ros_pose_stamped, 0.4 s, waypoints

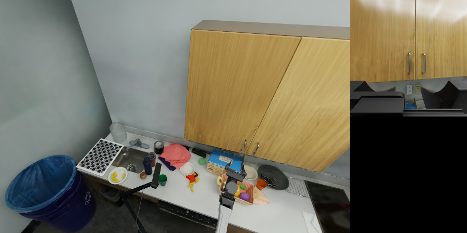R 545 -77 520, 91 -19 38, -21 -98 1, 73. Camera -135 145 1399, 74 23 -63, 30 -95 1
pose: {position: {x: 0.5454, y: -0.0774, z: 0.5197}, orientation: {x: 0.554, y: -0.052, z: 0.826, w: 0.091}}
gripper: {position: 0.0729}

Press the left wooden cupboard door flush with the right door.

pose: {position: {x: 0.5410, y: -0.0773, z: 0.5261}, orientation: {x: 0.550, y: -0.051, z: 0.829, w: 0.090}}
gripper: {position: 0.0740}
